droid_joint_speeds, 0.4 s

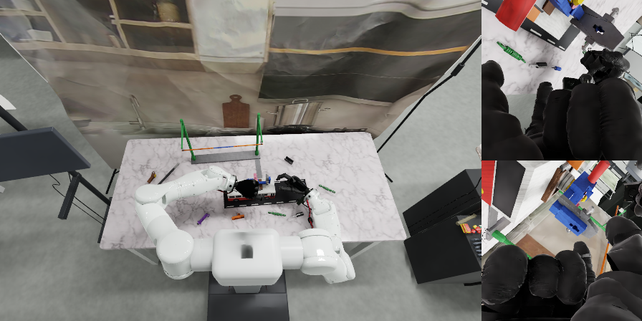R joints -96 -61 87 -80 -2 -45 23, 412 -178 173, -14 99 8, -99 -14 4, 34, tips -3 -139 201, -10 -170 190, -12 -132 120, 20 -127 119, 24 -145 107. L joints 19 -52 11 -91 84 -21 39, 359 -58 162, -4 -30 -95, -5 -95 30, 48, tips -25 128 213, -16 181 199, -15 134 118, 3 130 110, 11 131 104. Camera -185 2 1382, 52 1 -85, -2 -100 -2

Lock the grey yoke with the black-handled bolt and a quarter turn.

[-0.23, 0.18, 0.21, -0.15, -0.58, -0.13, -0.13, 0.60, -0.002, 0.002, 0.001, -0.001, -0.003, 0.001, 0.000, 0.000, 0.000, 0.000, 0.000, 0.000, 0.000, 0.000, 0.000, 0.00, 0.00, 0.00, 0.00, 0.00, 0.00, 0.00, 0.48, 0.000, 0.000, 0.000, 0.000, 0.000, 0.000, 0.000, 0.000, 0.000, 0.000, 0.000, 0.000, 0.000, 0.000, 0.000]
